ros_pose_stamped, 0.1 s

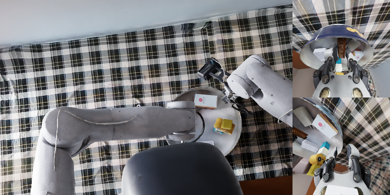R 365 -267 102, -1 -1 -100, 64 -77 0, 31. L 296 -101 56, 7 -10 -99, 99 -7 8, 21. Camera 175 31 1277, 18 -2 -98, -11 -99 0
right_pose: {position: {x: 0.3653, y: -0.2673, z: 0.1019}, orientation: {x: 0.940, y: 0.341, z: -0.004, w: 0.002}}
right_gripper: {position: 0.0310}
left_pose: {position: {x: 0.2958, y: -0.1008, z: 0.0558}, orientation: {x: 0.733, y: 0.678, z: -0.006, w: 0.061}}
left_gripper: {position: 0.0210}

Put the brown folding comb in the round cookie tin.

right_pose: {position: {x: 0.3652, y: -0.2672, z: 0.1019}, orientation: {x: 0.940, y: 0.341, z: -0.003, w: 0.003}}
right_gripper: {position: 0.0303}
left_pose: {position: {x: 0.2950, y: -0.0998, z: 0.0330}, orientation: {x: 0.732, y: 0.679, z: -0.005, w: 0.058}}
left_gripper: {position: 0.0000}
